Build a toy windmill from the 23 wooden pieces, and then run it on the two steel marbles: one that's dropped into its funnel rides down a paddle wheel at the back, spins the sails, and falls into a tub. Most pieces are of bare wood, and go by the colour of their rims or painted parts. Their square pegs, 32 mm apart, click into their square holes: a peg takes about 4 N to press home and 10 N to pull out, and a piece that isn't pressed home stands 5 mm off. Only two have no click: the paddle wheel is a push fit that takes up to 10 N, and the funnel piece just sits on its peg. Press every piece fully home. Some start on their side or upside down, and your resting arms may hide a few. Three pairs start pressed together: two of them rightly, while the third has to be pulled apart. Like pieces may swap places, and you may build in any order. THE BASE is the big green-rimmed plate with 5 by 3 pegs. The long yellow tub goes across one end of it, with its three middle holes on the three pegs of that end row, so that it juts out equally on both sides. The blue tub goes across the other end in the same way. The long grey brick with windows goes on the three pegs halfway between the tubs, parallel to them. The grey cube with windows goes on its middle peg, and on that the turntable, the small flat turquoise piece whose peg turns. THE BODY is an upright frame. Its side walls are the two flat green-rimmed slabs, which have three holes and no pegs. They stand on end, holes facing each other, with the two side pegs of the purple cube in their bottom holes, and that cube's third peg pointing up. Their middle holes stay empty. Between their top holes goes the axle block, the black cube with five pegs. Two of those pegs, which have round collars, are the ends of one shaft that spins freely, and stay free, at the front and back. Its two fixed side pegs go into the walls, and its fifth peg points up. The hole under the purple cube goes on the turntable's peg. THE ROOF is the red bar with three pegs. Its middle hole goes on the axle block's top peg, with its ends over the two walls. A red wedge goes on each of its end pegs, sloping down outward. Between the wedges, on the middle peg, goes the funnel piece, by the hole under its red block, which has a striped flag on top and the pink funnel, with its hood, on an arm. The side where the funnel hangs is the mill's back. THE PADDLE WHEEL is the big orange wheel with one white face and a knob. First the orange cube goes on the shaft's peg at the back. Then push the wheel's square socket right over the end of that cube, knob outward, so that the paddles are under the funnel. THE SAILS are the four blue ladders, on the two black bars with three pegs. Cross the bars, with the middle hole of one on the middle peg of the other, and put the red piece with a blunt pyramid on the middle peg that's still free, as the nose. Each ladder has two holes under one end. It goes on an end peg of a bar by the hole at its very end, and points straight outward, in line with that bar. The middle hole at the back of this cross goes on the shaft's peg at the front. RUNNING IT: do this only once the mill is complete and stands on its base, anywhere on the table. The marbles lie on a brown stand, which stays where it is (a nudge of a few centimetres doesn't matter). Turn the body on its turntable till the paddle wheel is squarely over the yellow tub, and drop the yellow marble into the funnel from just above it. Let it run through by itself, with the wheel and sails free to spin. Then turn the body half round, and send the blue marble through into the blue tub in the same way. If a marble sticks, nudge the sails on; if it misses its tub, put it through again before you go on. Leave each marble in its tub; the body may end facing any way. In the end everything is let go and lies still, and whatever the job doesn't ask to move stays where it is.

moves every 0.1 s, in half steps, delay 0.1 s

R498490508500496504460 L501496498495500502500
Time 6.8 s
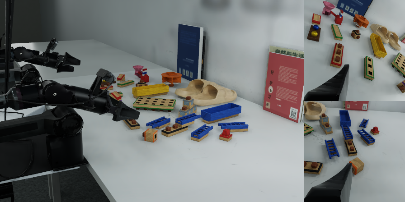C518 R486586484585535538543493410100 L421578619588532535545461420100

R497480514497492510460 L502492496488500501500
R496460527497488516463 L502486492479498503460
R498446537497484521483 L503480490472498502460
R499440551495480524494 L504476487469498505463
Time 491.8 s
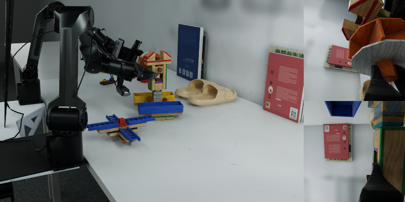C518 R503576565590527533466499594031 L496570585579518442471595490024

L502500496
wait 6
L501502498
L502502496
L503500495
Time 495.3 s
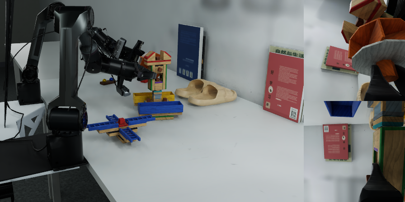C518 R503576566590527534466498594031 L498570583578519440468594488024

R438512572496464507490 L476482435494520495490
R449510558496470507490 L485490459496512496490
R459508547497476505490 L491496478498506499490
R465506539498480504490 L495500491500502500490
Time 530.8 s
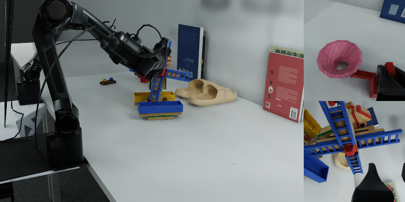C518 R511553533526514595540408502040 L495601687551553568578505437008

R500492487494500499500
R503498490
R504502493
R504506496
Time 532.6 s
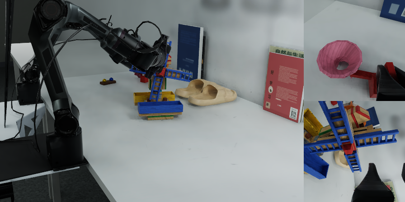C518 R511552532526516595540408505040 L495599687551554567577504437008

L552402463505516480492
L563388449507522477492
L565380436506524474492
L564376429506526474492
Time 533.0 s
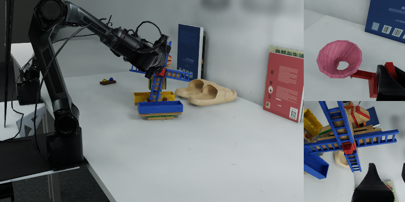C518 R511552532526516595539408505040 L502587682561548563573499431008

L559374426506526474492
L552372425506526474492
L545374422508526475492
L540374419507526477492
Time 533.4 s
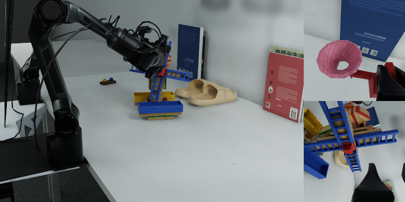C518 R511552532526516595539408505040 L512566670576536554561490421008

L534374417507526477492
L530374412506526478492
L522376406504526478492
L517380402505528480492
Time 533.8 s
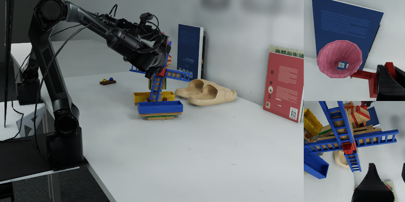C518 R511552532526516595539408505040 L518548657586526543547486413008

L513390393503530484492
L511396387503530486492
L505416391503528490492
L501432398501526494492
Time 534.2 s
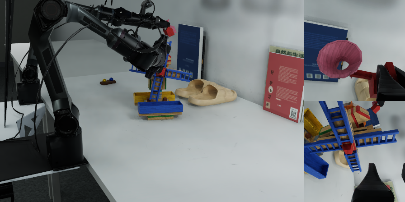C518 R511552532526516595539408505040 L520534642593521530534484407008

L498444405502524496492
L495458406501524503492
L491466404500522504492
L490472403501522507492
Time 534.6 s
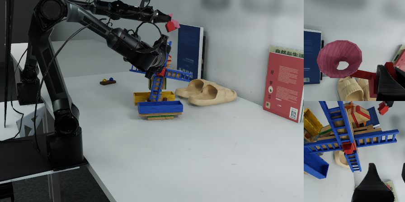C518 R511552532526516595539408505040 L521528625596522515518484403008

L484488405500518513492
L480502410502516519492
L478510418501512521492
L475524428504506524492
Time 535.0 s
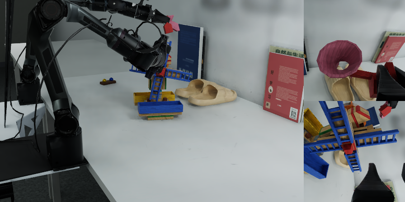C518 R511552532526516595539408505040 L518530610594534505511486402008

L474536436505500527492
L476528453505498522492
L473528464507490521492
L469526467512484521492
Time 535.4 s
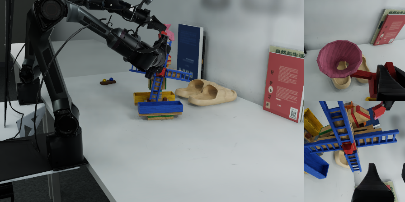C518 R511552532526516595539408505040 L514539602587550507514490401008

L468508460517476515492
L471488455520472510492
L485470439517482502492
L499466426511492496492
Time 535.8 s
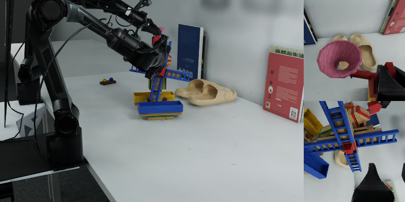C518 R511552532526516595539408505040 L509539595580555523527501404008

L508472417509502495492
L508480412504508496492
L507484414504512497492
L508486421502512496492
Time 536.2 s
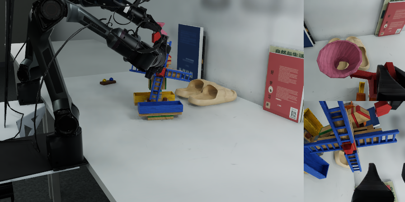C518 R511552532526516595539408505040 L510535581581554522524504403008

L507488436504510497492
L504498446503508499492
L503504457503508499492
L503508462503508499492
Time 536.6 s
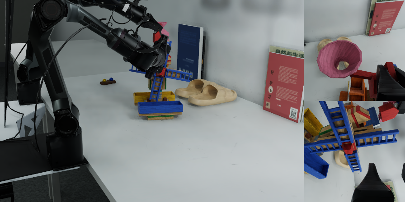C518 R511552532526516595539408505040 L510534572582554518519504402008

L503506466504506497492
L502504468502506496492
L503502475502506496492
L504506482
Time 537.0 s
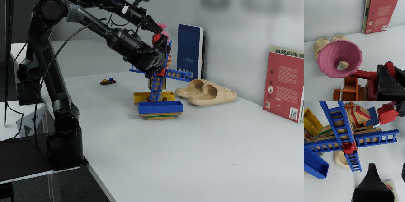C518 R511552532526516595539408505040 L510536569582554517517504402008

L504512487
L505516485
L504514487
L504506487502504496492
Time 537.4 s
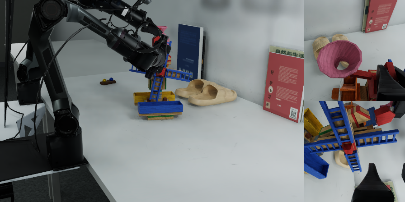C518 R511552532526516595539408505040 L510538569582555517517505402008

L504500487502504496492
L504496487500504496492
L504496487500504496492
L504496487503504495492
L504496487503504495492
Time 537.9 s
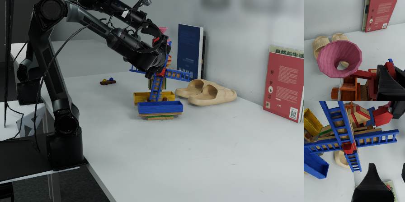C518 R511552532526516595539408505040 L510539568582555517517504402008

L503498490
L501502494
L499504497
L500502500
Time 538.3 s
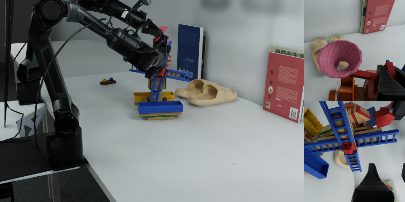C518 R511552532526516595539408505040 L510538567583553516516505401008

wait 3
L498502499
L498504499
L498504499
L498504499
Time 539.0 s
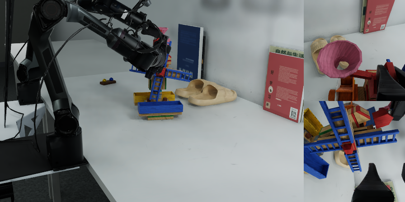C518 R511552532526516595539408505040 L510539567583553516516505401008

L500502500
L500502500
hold
hold
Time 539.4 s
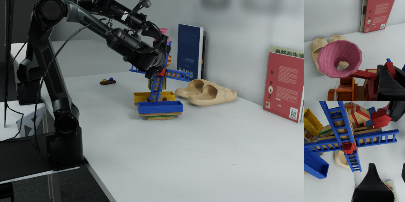C518 R511552532526516595539408505040 L510540567583553516516505401008

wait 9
L497498501
hold
L497500501
L500502500
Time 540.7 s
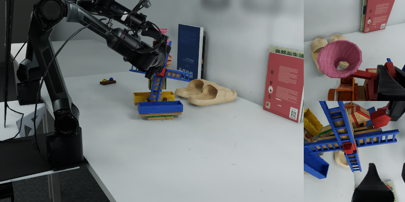C518 R511552532526516595539408505040 L510540567583553516516505401008

L500506500
L501506498
L501508498
L500508500
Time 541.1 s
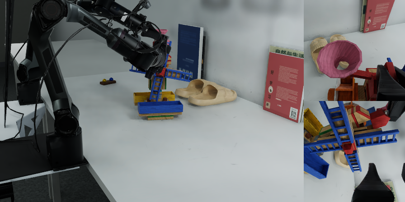C518 R511552532526516595539408505040 L510541567583553516516505401008

L501512498
L501514498
L501514498
L501516498
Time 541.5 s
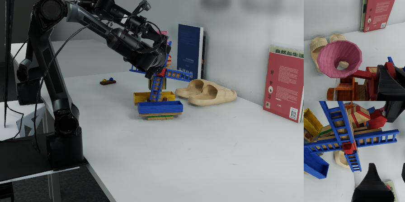C518 R511552532526516595539408505040 L510543567583553516516505401008

L500518500
L500518500
L500514500
L500510500
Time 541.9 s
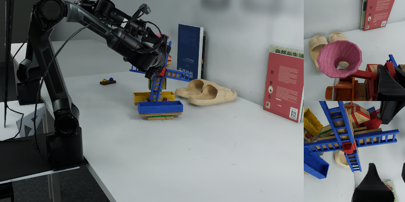C518 R511552532526516595539408505040 L510546567583553516516505401008

L500510500
L500512500
L500514500
L500514500
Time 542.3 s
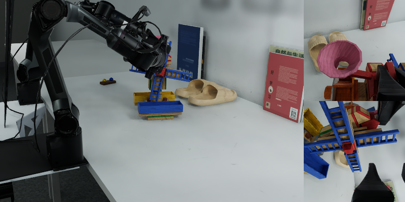C518 R511552532526516595539408505040 L510548567584553516516505401008

L500508500
L500504500
hold
hold
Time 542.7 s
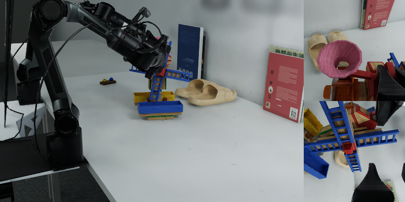C518 R511552532526516595539408505040 L510548567584552516516505401008

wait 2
L500500500498500499514
L500500500498500499508
L500502500500500500505
L499504502
L499506502
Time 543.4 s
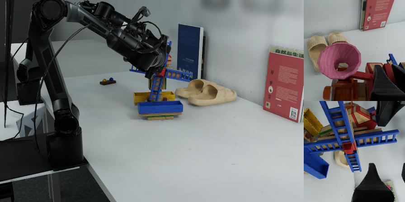C518 R511552532526516595539408505040 L510548566584552516515504401016

L499506502
L499506502
L500504500
L493488501
L487472500
L474446498
L466426497
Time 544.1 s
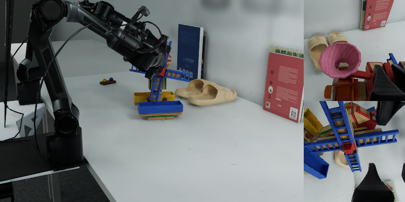C518 R511552532526516595539408505040 L509545566584552516515506401016

L459432524497494505500
L459448551495490511500
L460466567495488515500
L464482578493486519500
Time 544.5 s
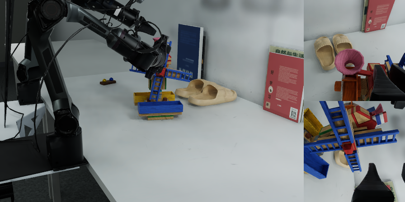C518 R511552532526516595539408505040 L503536569582554517517505402016

L463492584492486521500
L461496583492486521500
L460496585490488520511
L461496583489490517511
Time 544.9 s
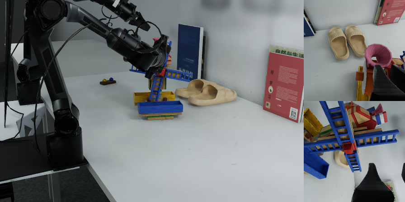C518 R511552532526516595539408505040 L497534585574564522525504403020

L464494582489490517506
L468492582488490514500
L475490583489490513500
L479484583489492508500
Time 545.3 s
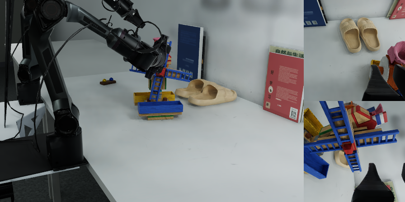C518 R511552532526516595539408505040 L492534599567571523531501405026

L483478583491492505500
L488474583493492501500
L492472581494492499500
L493472581495494497500
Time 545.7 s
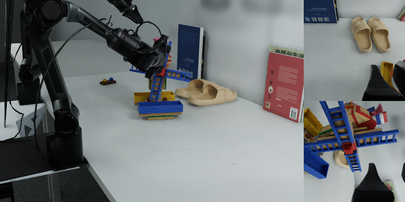C518 R511552532526516595539408505040 L490530614565573524537498407026

L496472581497494496500
L499476580497494496500
L498488581498494499500
L497500583499492502500
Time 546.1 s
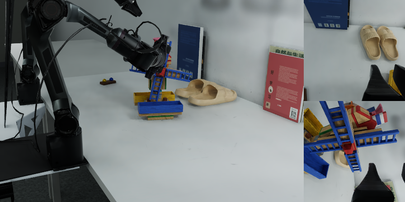C518 R511552532526516595539408505040 L488525627566570527541496409026

L497506583498492504500
L493518581496494507500
L490528580497494510500
L489536577496494512500
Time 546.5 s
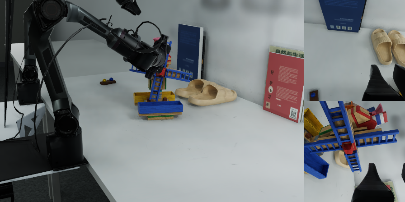C518 R511552532526516595539408505040 L486525642563572530546497411026

L486546573496494513500
L483554570495494515500
L482558565495494515500
L480570559491494518500
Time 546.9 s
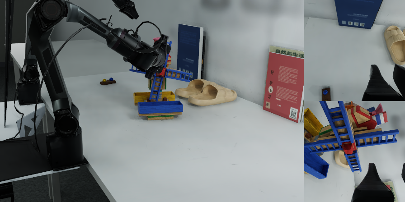C518 R511552532526516595539408505040 L482532656556576533551500414026

L478580554489494522500
L475582550489496522500
L472586544487496522500
L470588539487496522500
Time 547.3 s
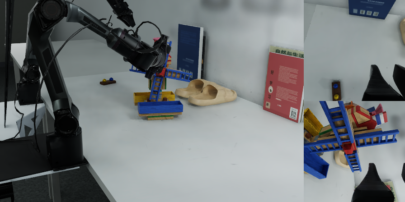C518 R511552532526516595539408505040 L478542664547582533554503416026

L469590536485496522500
L465590530485496522500
L463590526485496522500
L462590523485496522500
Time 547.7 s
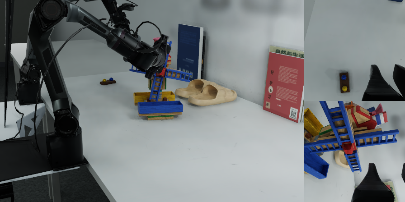C518 R511552532526516595539408505040 L471557670535589528556505417026

L477564515488498514500
L475562514488498514500
L468568515486496515500
L458580517484496519500
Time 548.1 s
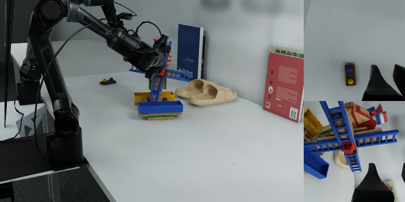C518 R511552532526516595539408505040 L465566672526593524557506418026

L470564512486496515500
L468564506486498515500
L460568505483496516500
L449580504481496520500
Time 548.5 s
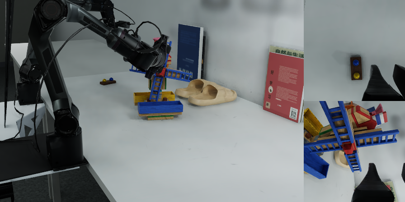C518 R511552532526516595539408505040 L459576674518597519558506419026

L463562502484496514500
L462562499484498514500
L457564497484498514500
L453568495481496515500
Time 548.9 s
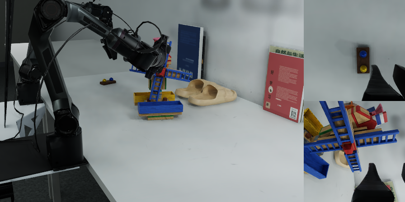C518 R511552532526516595539408505040 L452585674509599513559505420026

L462558495484496514500
L470550494486498511500
L475544492487498509500
L476540490487498509500
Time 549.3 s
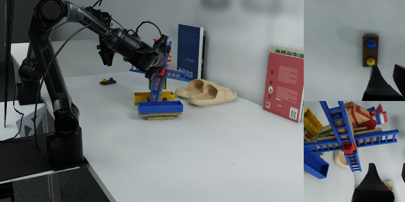C518 R511552532526516595539408505040 L446593673502600507560504420026

L479536492488498507500
L484532492490498506500
L487526494491500505500
L490524493492500503500
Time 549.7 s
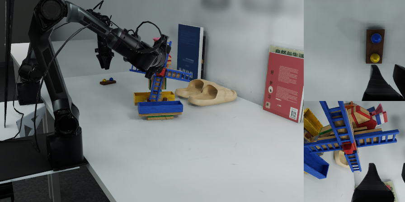C518 R511552532526516595539408505040 L444596672499600504560504420026

L490524493492500503500
L491526491491498505500
L491526491492498503500
L495522493492498503500
